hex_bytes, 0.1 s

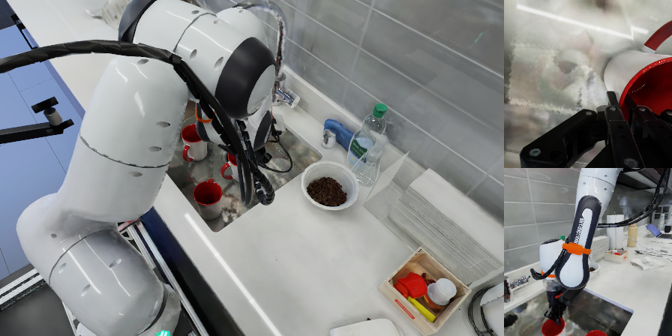R 1 884 645, -3 100 3, -81 -4 59, 8. Camera 805, 0 82 58, 100 0 0

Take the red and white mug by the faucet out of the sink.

8058007E2800800800FEC
